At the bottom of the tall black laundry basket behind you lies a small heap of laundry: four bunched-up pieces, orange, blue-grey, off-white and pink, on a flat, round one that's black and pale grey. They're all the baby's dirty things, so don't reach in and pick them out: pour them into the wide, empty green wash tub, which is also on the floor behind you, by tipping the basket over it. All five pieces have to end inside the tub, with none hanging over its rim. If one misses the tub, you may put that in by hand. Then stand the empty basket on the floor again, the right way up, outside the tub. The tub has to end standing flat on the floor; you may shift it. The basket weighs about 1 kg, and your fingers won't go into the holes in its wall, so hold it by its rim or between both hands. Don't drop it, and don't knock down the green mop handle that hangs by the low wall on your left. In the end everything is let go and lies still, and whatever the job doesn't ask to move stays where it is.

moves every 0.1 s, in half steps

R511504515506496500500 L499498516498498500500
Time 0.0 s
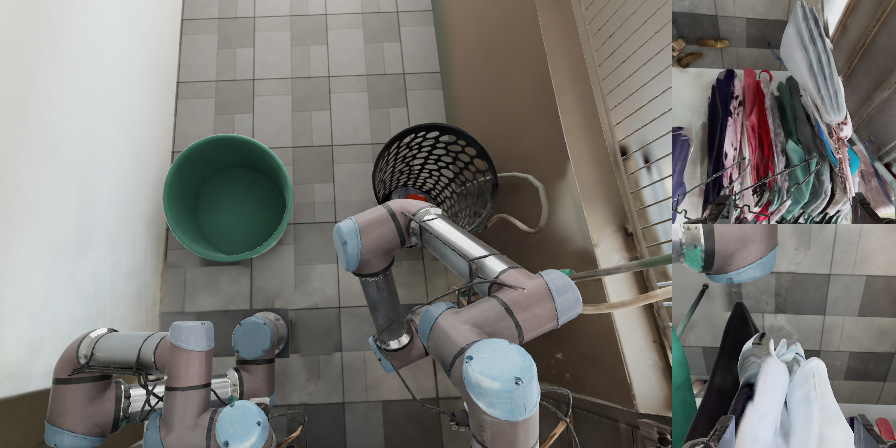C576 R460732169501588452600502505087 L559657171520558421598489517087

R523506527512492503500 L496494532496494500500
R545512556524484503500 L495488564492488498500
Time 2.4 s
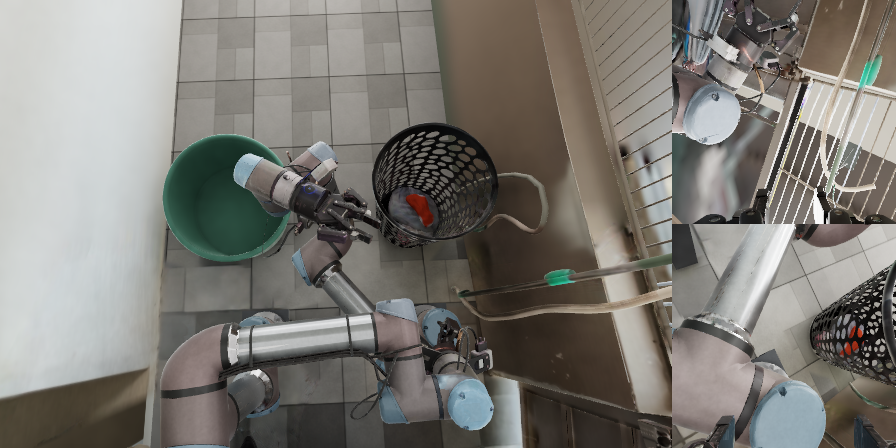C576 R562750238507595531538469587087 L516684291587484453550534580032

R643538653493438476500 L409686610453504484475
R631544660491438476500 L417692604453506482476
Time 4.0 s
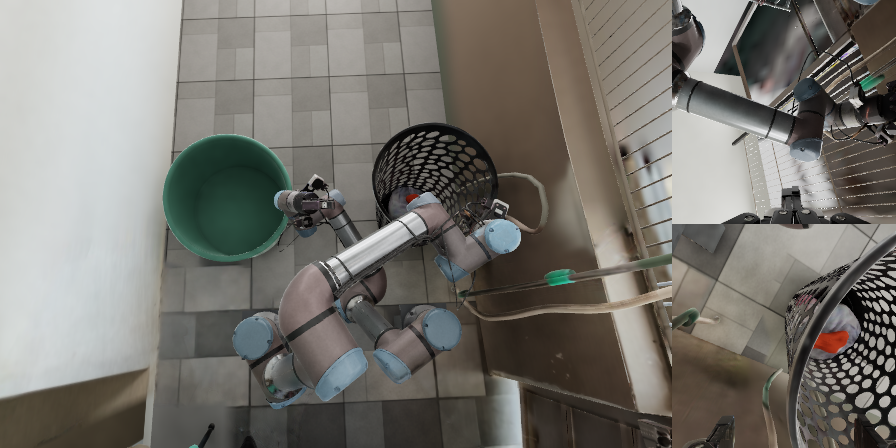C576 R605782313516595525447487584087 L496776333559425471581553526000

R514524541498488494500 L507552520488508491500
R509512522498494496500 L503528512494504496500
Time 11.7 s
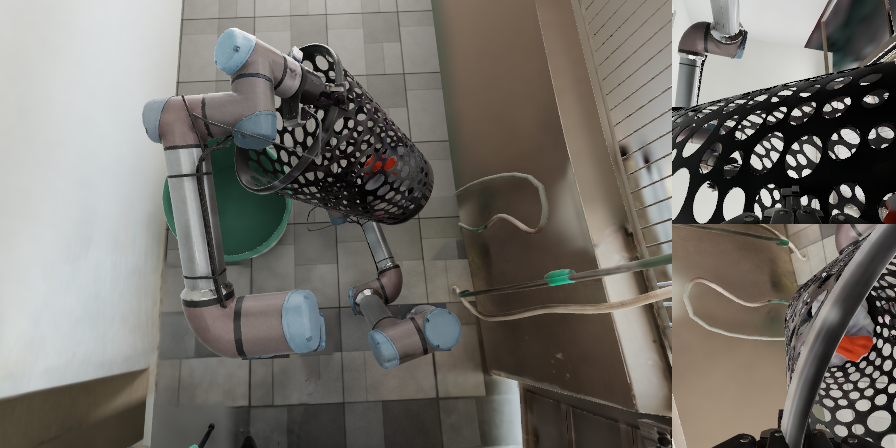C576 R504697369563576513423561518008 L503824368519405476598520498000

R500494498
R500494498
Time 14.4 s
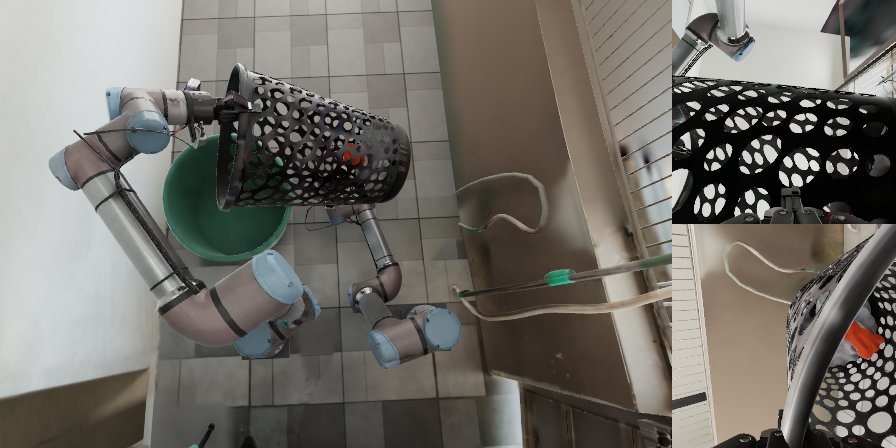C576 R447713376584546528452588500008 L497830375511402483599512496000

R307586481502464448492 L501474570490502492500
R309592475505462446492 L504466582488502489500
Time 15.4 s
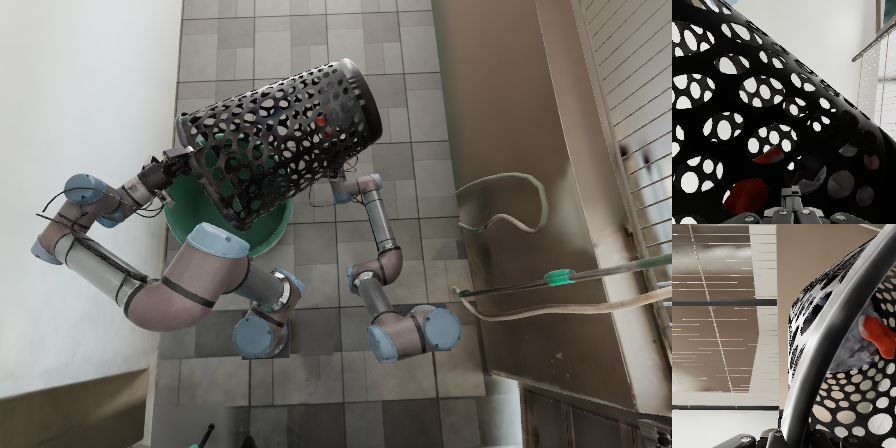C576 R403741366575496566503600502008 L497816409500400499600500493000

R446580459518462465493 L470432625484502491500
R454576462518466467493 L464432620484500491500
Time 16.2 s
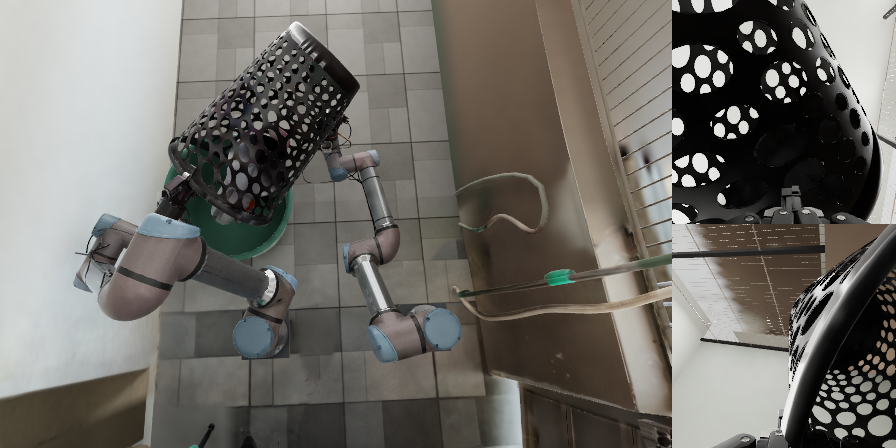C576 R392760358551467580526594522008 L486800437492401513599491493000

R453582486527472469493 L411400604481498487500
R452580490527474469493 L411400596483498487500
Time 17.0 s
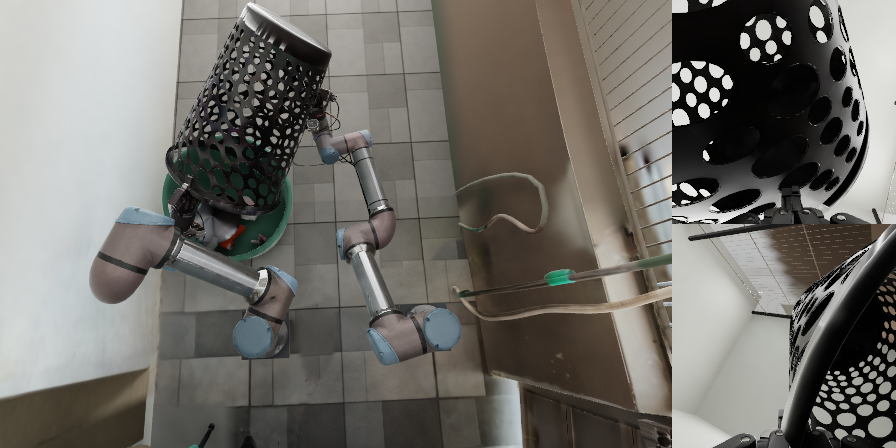C576 R384774357533447578537584541007 L472785453485404523599484496000

L494490502
L496492500
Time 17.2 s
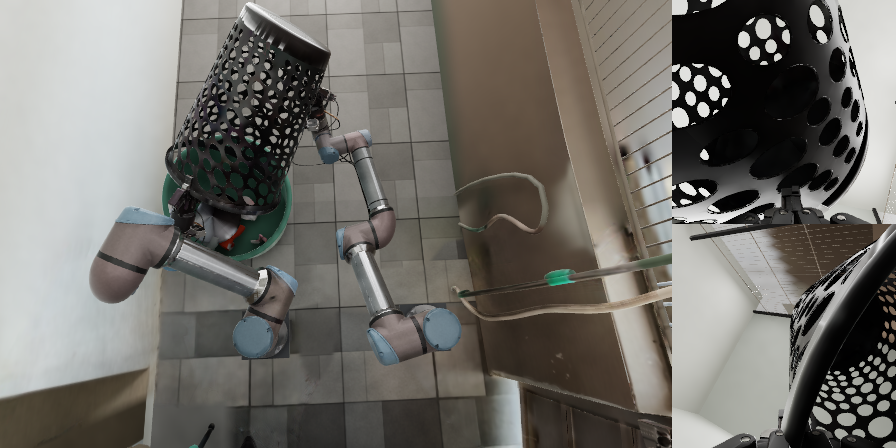C576 R384774357532447578537583541007 L471784453485404523599483496000

L496494500
L498496498
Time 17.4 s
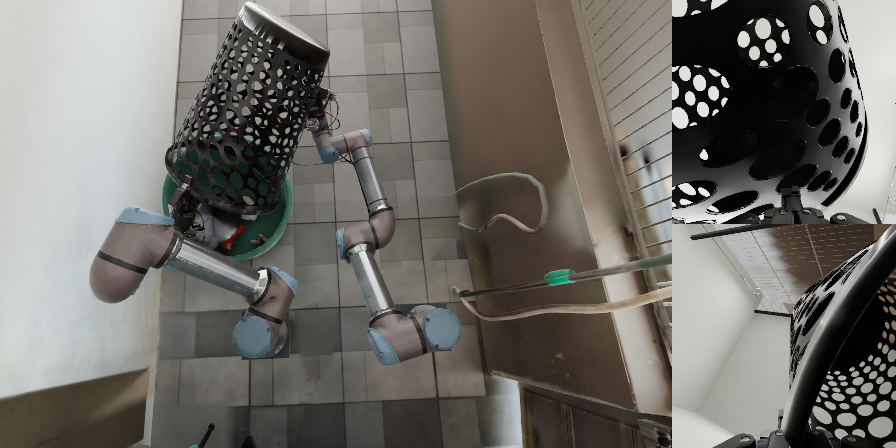C576 R384774357532446578537583542007 L471784453485404523599483496000

hold
hold
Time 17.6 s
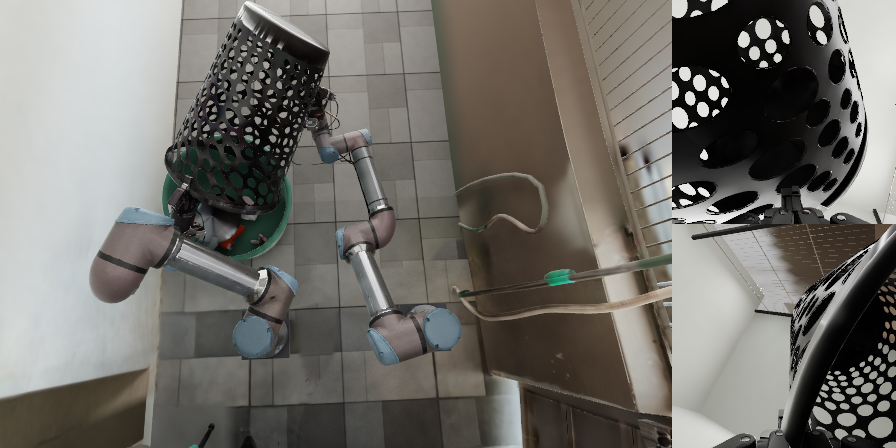C576 R384774357532446578537583542007 L471783453485404523598483496000

hold
hold
hold
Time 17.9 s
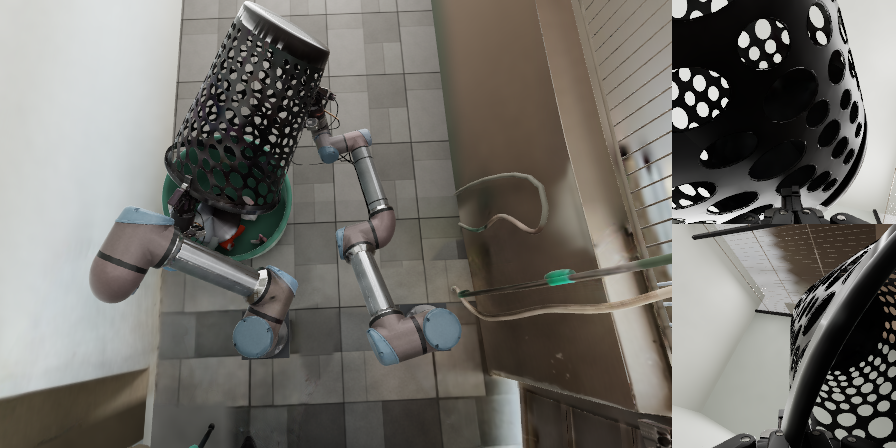C576 R384774357532446578537583542007 L471783453485404523599483496000

hold
L500504500
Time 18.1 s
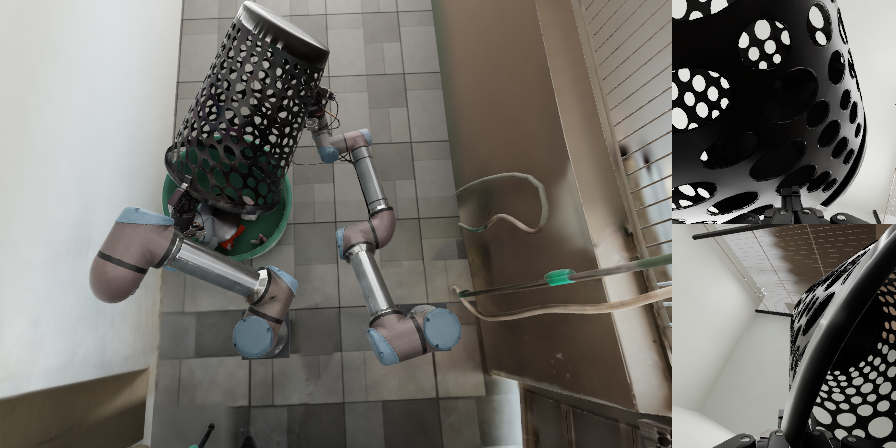C576 R384774357532446578537583542007 L471783453485404523599483495000

L500504500
L500504500
R508490498496502504493 L512518491502500502500
R514480499492504508493 L523530481504500504500
R526460499483510515493 L546554460510500506500
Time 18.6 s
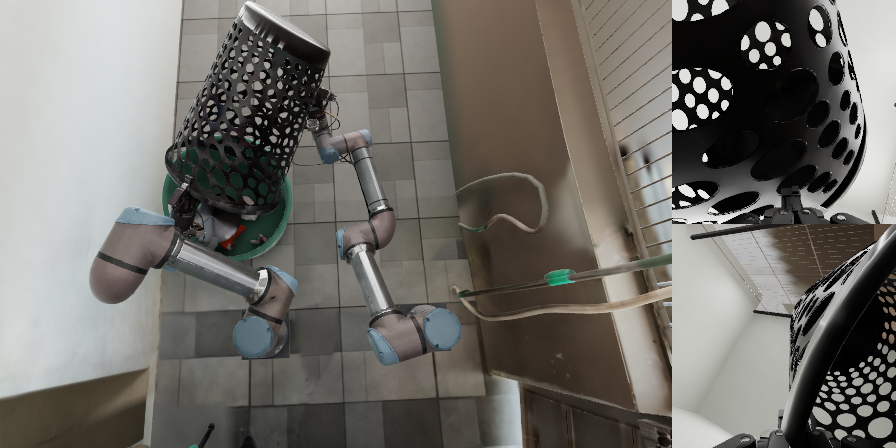C576 R385773357533448579537584540007 L472784452486404522599484495000

R534444500479514521493 L563572441514500509500
R542426504473520527493 L580590416518502511500
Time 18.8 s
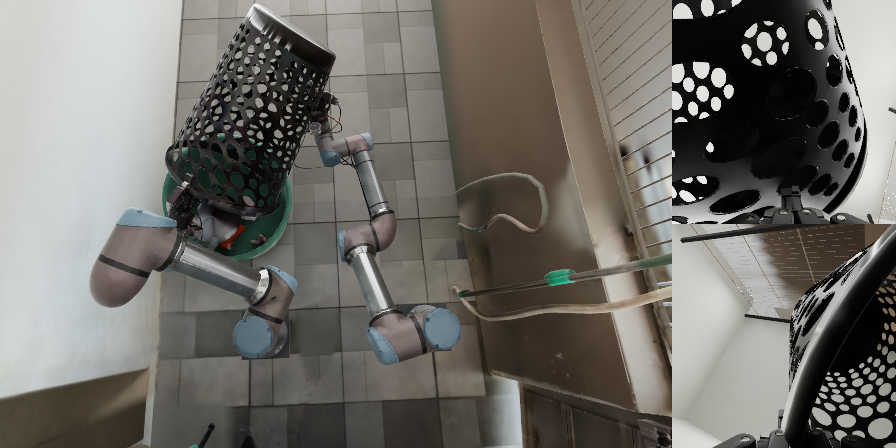C576 R387769357537452580535587536007 L476788449487403520599486495000

R548414508470524533493 L593602396521502513500
R549410516468528535493 L594602384521502513500
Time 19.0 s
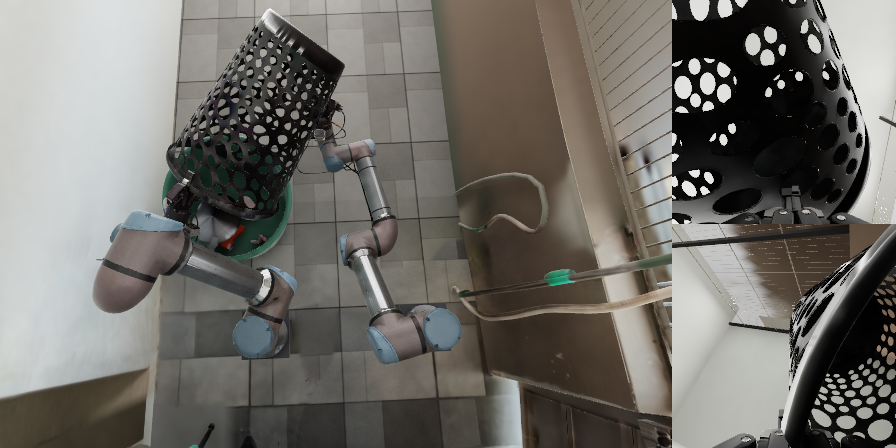C576 R390764357544459580531591529007 L481794443490402516599489494000

R547408522470530537493 L590600376521500513500
R545412526472532537493 L580592374521500513500
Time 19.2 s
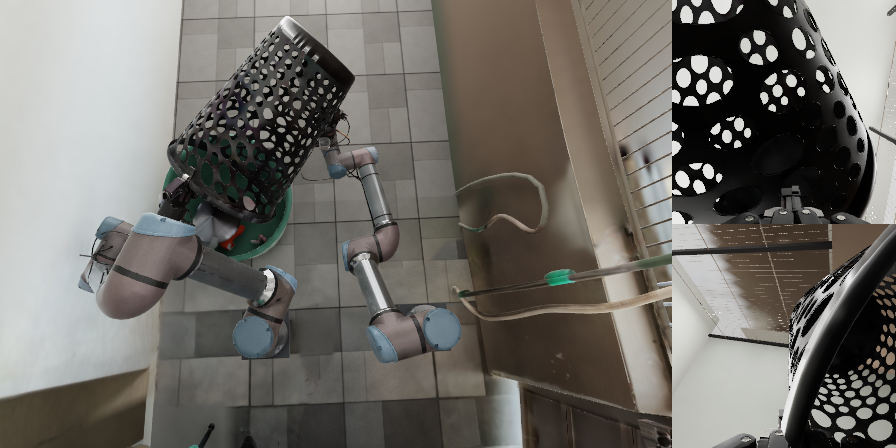C576 R393759358552468579526594521007 L486800436493401511599492493000

R545412530474532535493 L572586371520500511500
R544412536476534535493 L562582367520500511500
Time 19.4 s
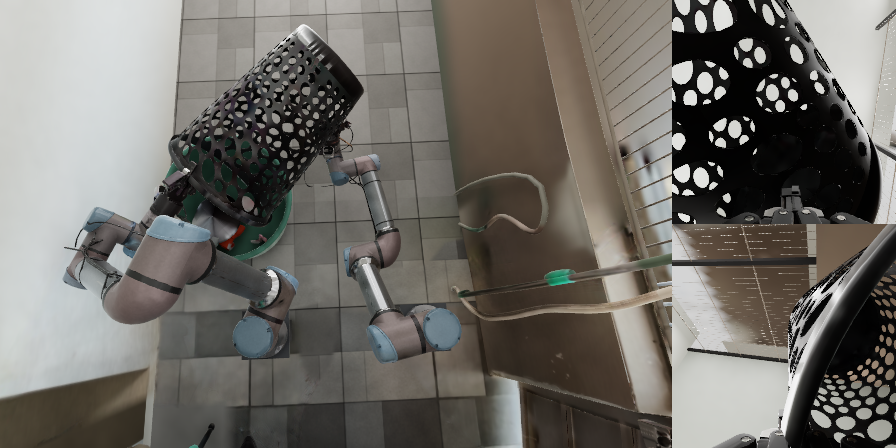C576 R395754360560476577520597514007 L491805428495400507600494493000

R546412538478534537493 L554578364520500511500
R554406545478538539493 L547576358520500511500
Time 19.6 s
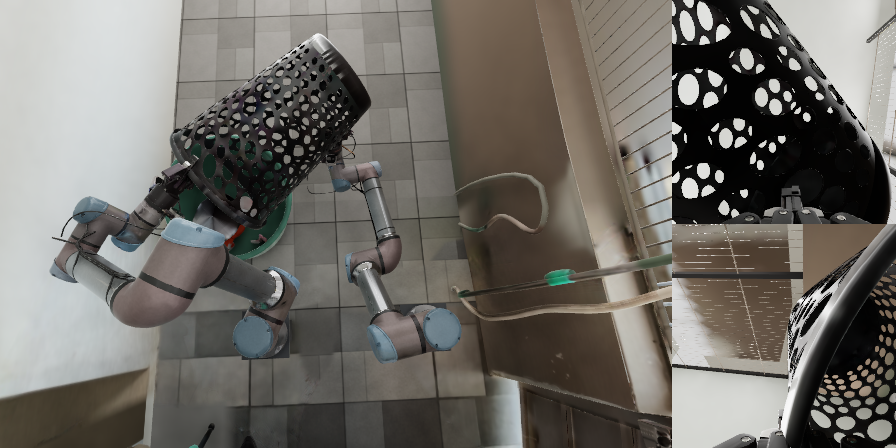C576 R398749362567484573514599508007 L494810420497400503600497492000

R560402547478540543493 L539576352519500513500
R580392554480546549493 L528578341519498513500
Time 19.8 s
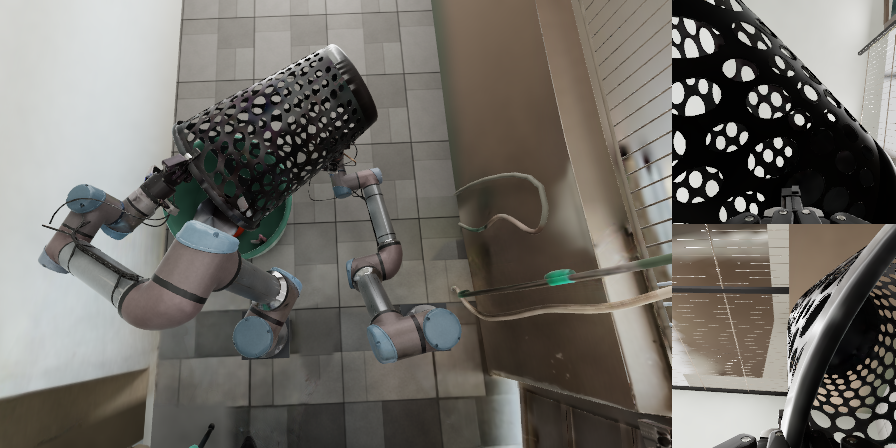C576 R402743365574494567506600503007 L496814411500400499600500493000

R597384557479550553493 L518580331521498513500
R627376558481552559493 L508578332521498513500
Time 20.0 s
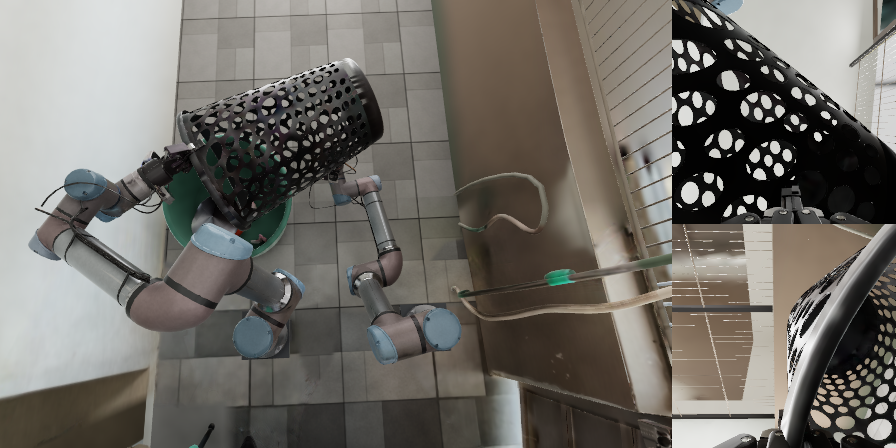C576 R407736368581505559496600498007 L497819401502400494600503493000

R653372557483554563493 L502574336521498513500
R676376548487550565493 L499564356517498513500
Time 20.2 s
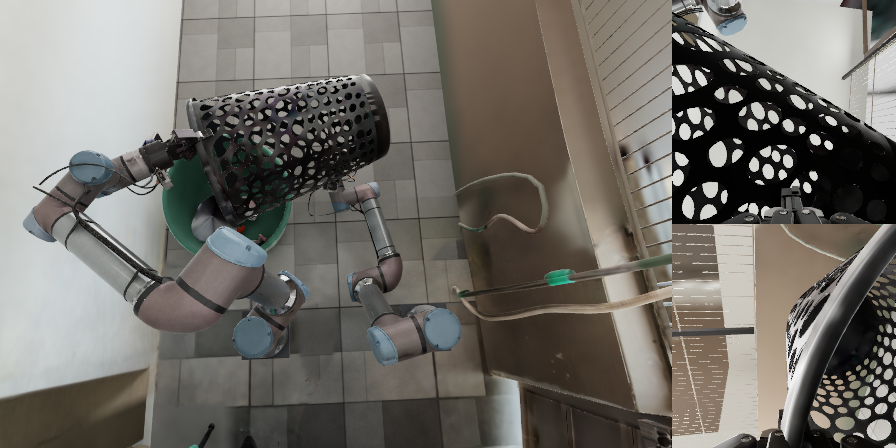C576 R416729372586517549483598496007 L498823391505401490600506494000

R692380541491548564493 L496554374515496513500
R705388530495542562493 L499542398513496513500
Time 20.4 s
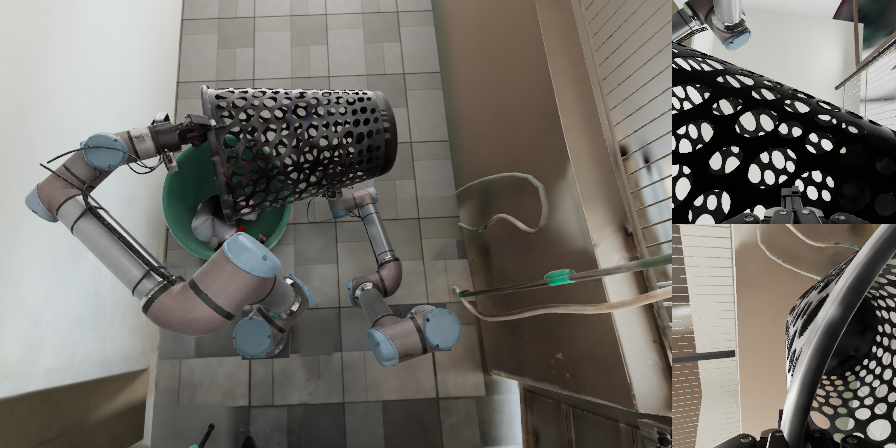C576 R427722374587530539469595496007 L497826383508401486599509495000

R713394520497538560493 L500532416512496511500
R720402510501534556493 L505520434510498510500
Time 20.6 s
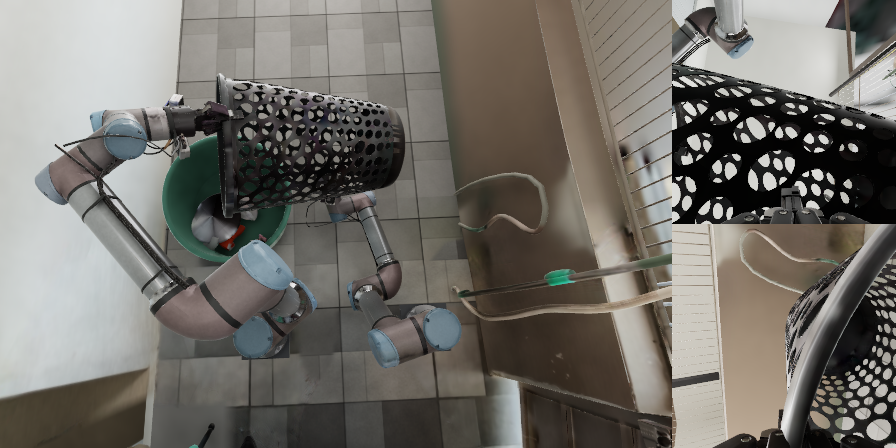C576 R440716376586541531457590498007 L497828378510402484599511496000

R722408503501532554493 L509512446508498508500
R725414491504530552493 L514500459508498508500
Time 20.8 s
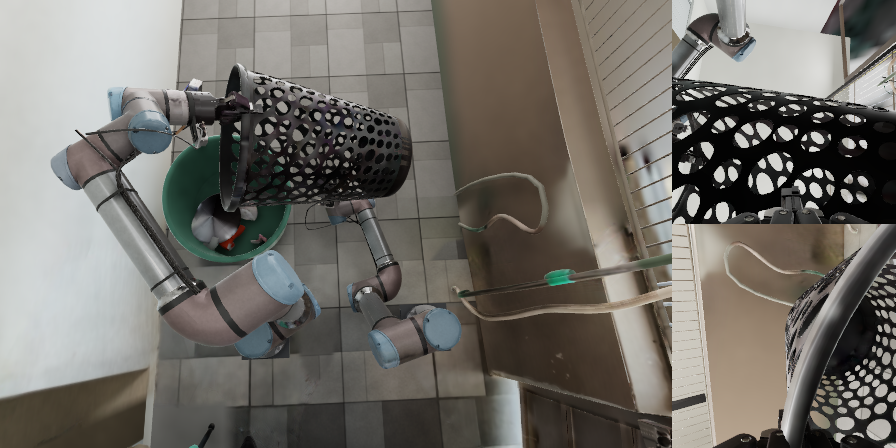C576 R454711376583551525447585502007 L497829374512402482599513496000

R725420483506528550493 L518494465508498508500
R728426473508526548493 L521486471508500510500
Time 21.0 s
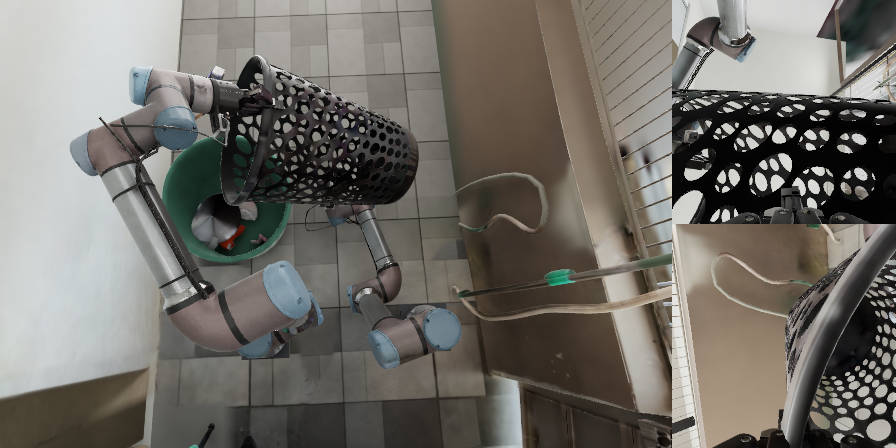C576 R467706376578559520439579506007 L498828372514403480599515497000

R728430465510524547493 L525480473508500510500
R728436457510524545493 L533476478508500510500
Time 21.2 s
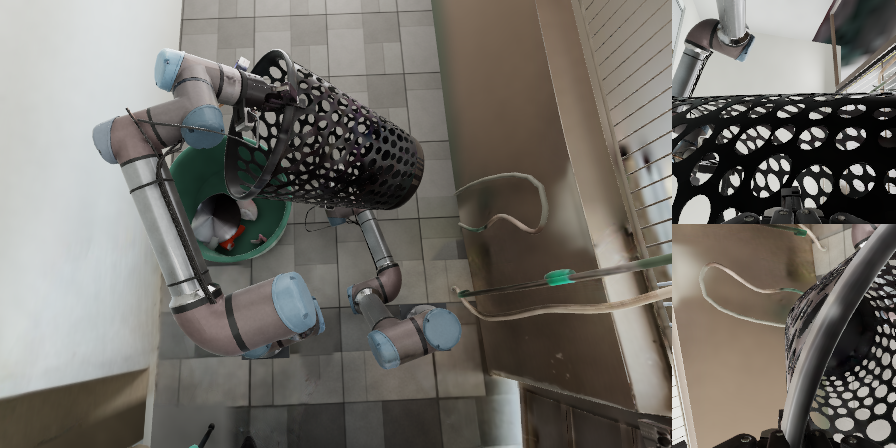C576 R481702374573567516432572510007 L499827370516404479599517497000

R729442451510524543493 L539472480508500510500
R731454447512522539493 L545480486508500510500
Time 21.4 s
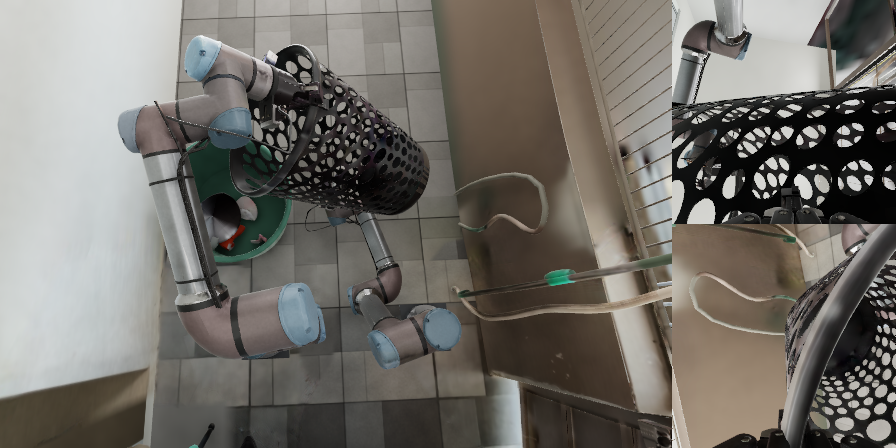C576 R495699371567573514426565515007 L501825369518404477598519498000

R731464445512522537493 L548490492508500510500
R733480445512522535493 L539494490508500510500
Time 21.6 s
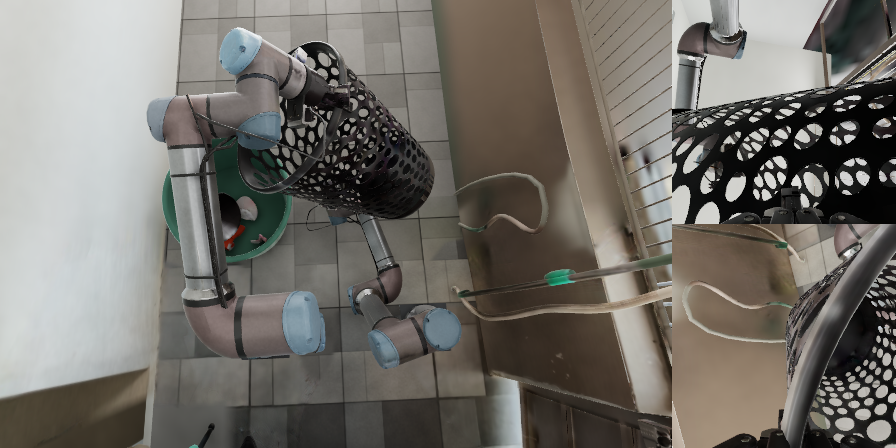C576 R509697367561578512422559520007 L504824368520405475598521498000

R735492447512524533493 L529496485510500510500
R735510451513524529493 L511486473510498510500
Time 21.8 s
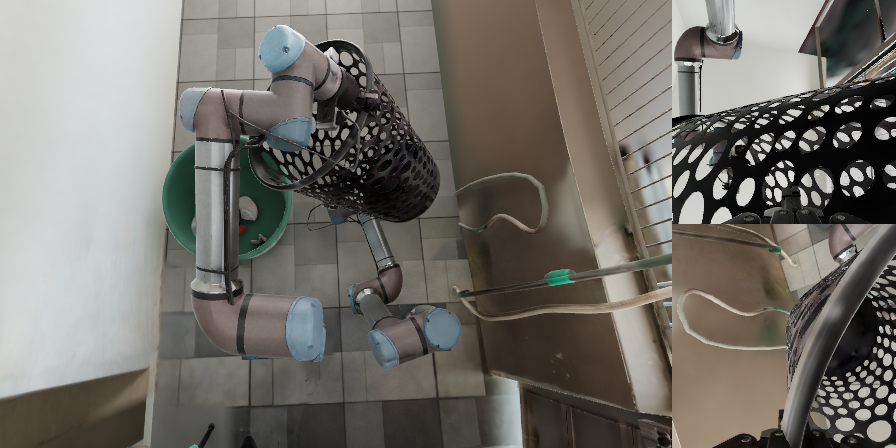C576 R523696364556582511419552525007 L506824367522406473597523499000

R736524455511526527493 L500472464512498511500
R734542461511526527493 L490456453512498511500
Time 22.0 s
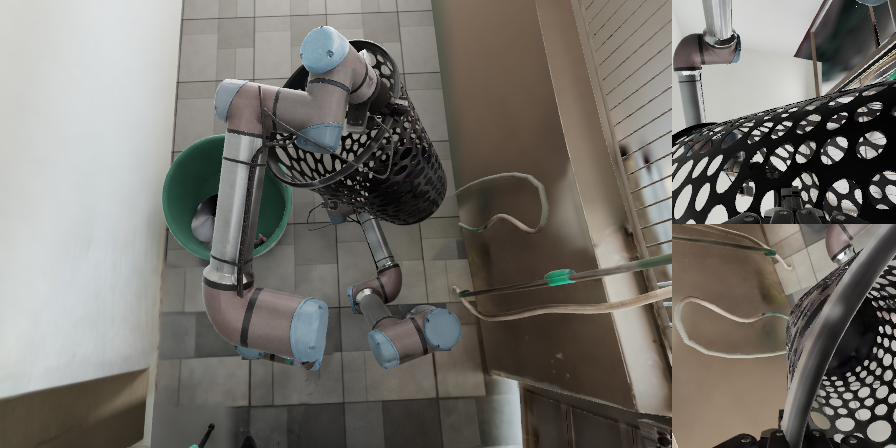C576 R537698361552585510417547531007 L506822365524407471597525499000

R732556465509528524493 L487444445514498511500
R726578467509528524493 L487430439514496511500
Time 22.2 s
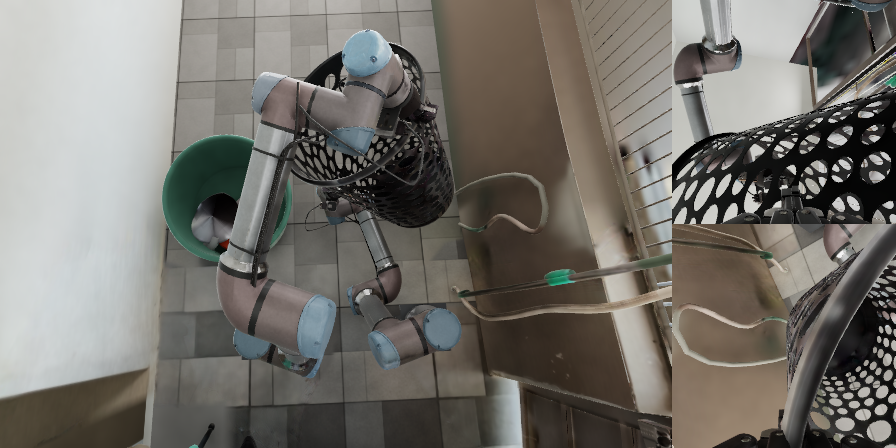C576 R551701359547588508417542536007 L505819362526409469596527501000

R720594468509530524493 L489420435511496513500
R708616470511530525493 L493410432511494513500
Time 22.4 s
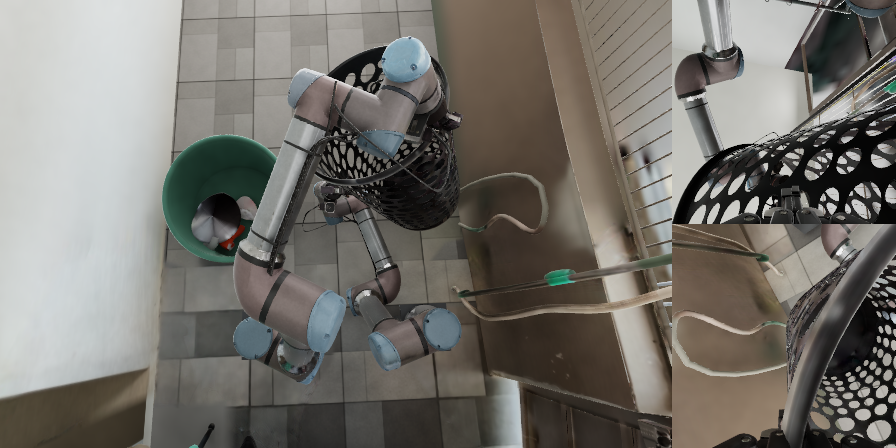C576 R564707358543590507417537542007 L504814358529410466596529502000

R696634469511530525493 L495402428509492514500
R676656468513532525493 L495400428507490516500
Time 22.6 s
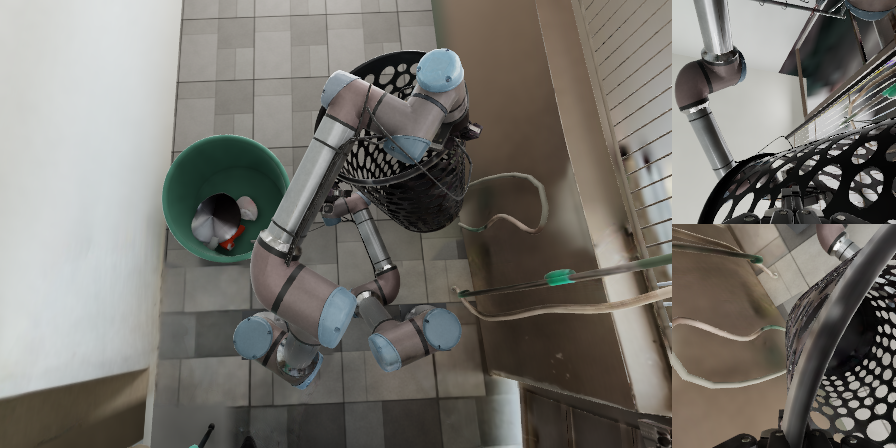C576 R576715356539592506418531548007 L503808353532412465595532505000

R658674465513532525493 L493398428505488516500
R634690458515534525493 L489404433503486518500
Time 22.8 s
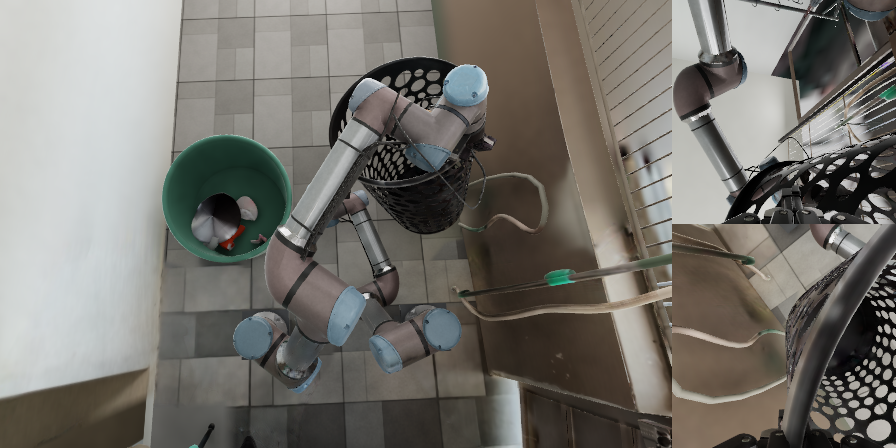C576 R586725354534594506420526554007 L503802349536414464593535507000

R612704451517534525493 L485408437501482520500
R589714440519534525493 L483418445499482522500
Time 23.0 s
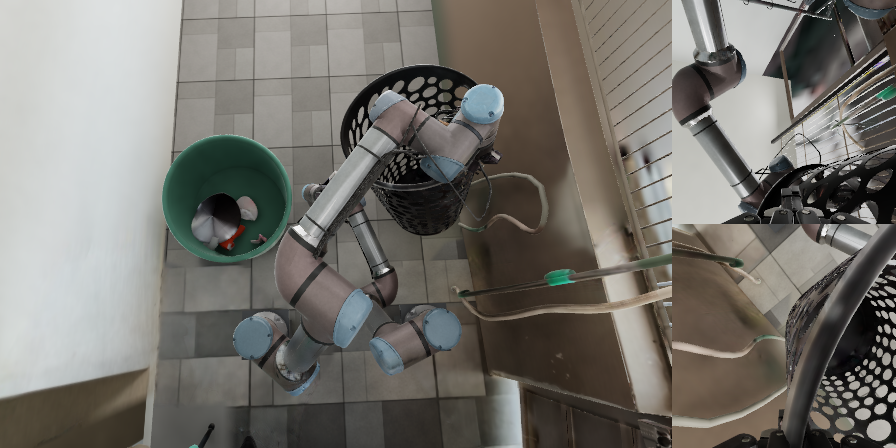C576 R593737351530595507423520561007 L502796345540415465591539511000

R571718431523534525493 L480424451497480522500
R554722422525534525493 L480430459497480522500
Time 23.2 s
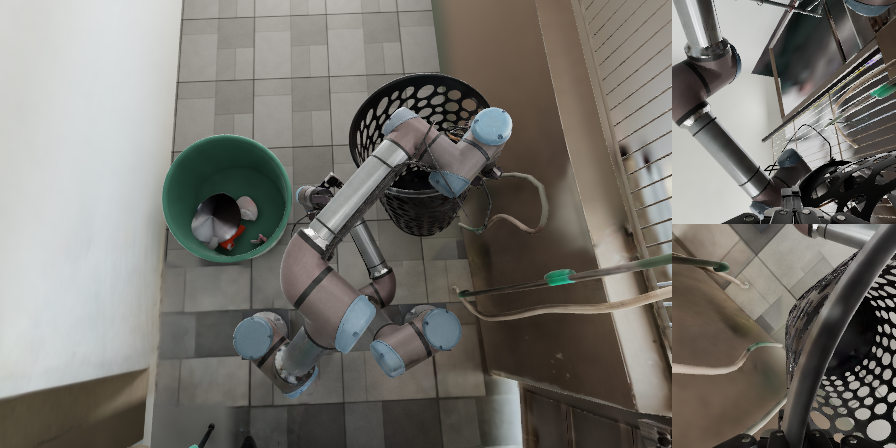C576 R598750347525596509427513567007 L501791341545417467589543514000

R542722416525534525493 L480438463495482520500
R534722412527534523493 L479446469497484516500
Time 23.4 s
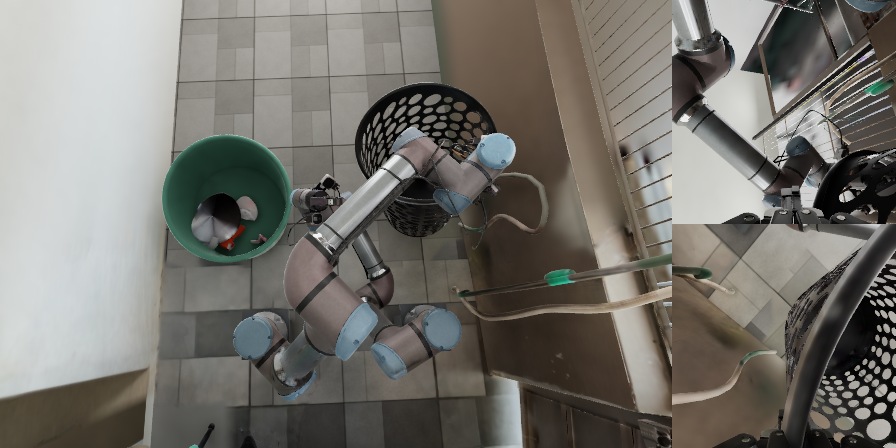C576 R601763342521597512431505572007 L500787339550419469586547517000

R530720407527532523493 L479452473497486514500
R526694417523528519493 L481462479498490510500
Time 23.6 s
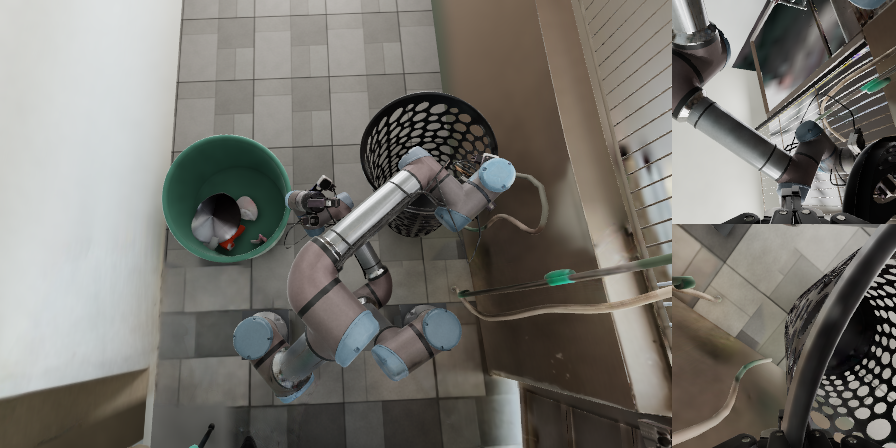C576 R603777337517597516436498577007 L498784337554421471584550520000

R521668429519524515493 L485470485500494506500
R514634451514516511493 L488480491
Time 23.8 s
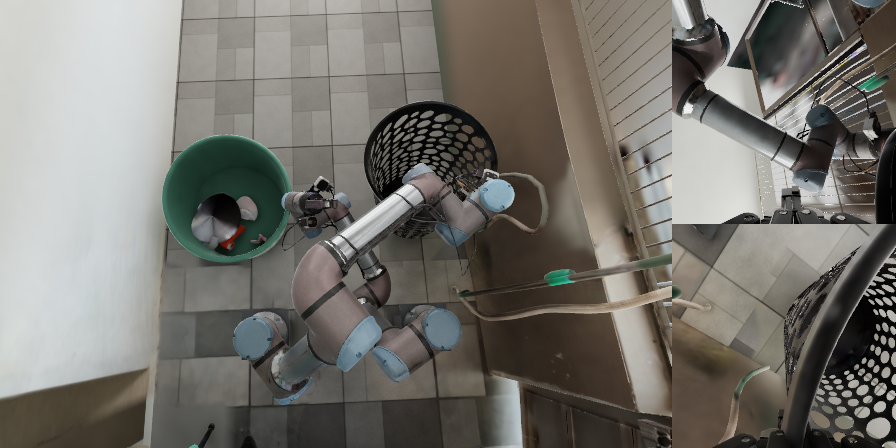C576 R604788332514597520440493580008 L497782336555421472583551521000

R509608470508510506493 L494488496
R505584484506506502493 L496494500
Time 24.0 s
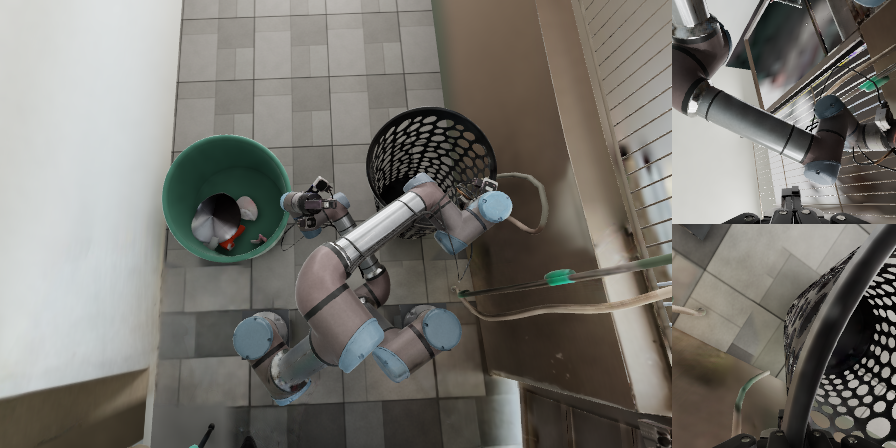C576 R605794330513597521443490581008 L497781335556422472583551522000

R502568494
R500554498
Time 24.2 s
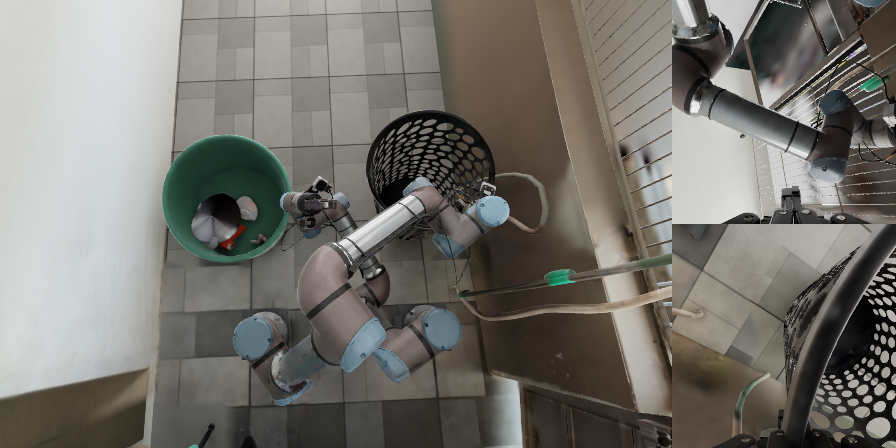C576 R605799329513597522443489582008 L497781335556422472583551522000

R500544500
R500536500
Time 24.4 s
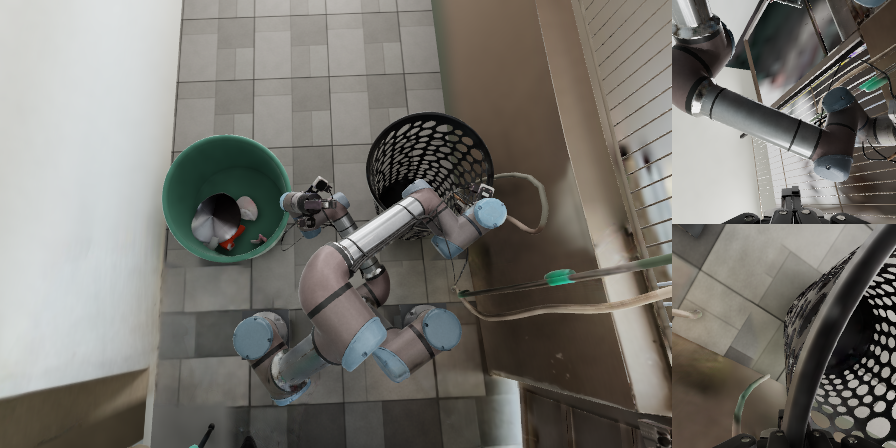C576 R605802329513597522443489582008 L497781335556422472583551522000

R500530502
R502520502
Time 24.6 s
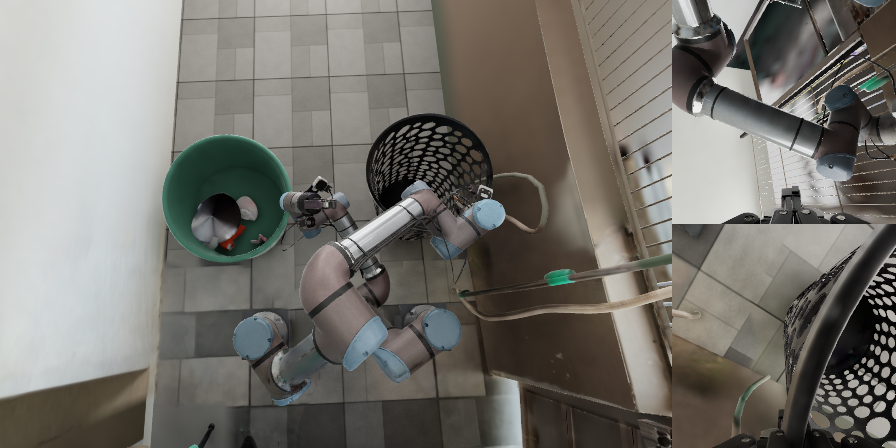C576 R605803329513597522443489582008 L497781335556422472583551522000

R502514502
R500510502
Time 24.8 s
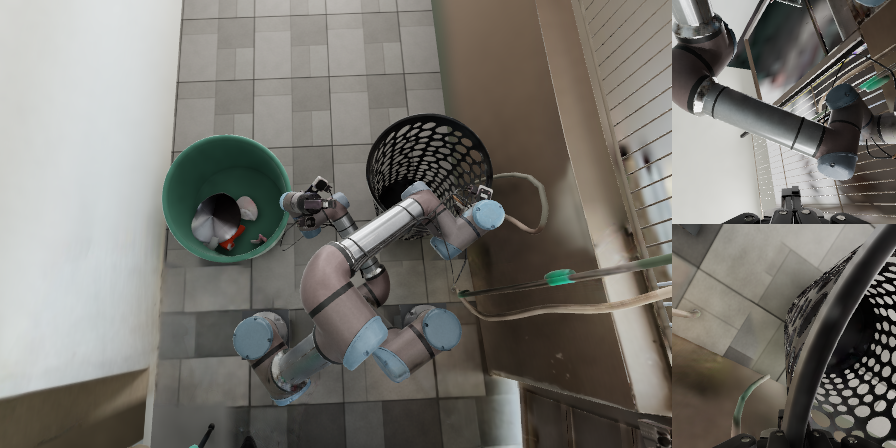C576 R605804329514596522443489582008 L496781335556422472583551522000

R500508502
R500506500
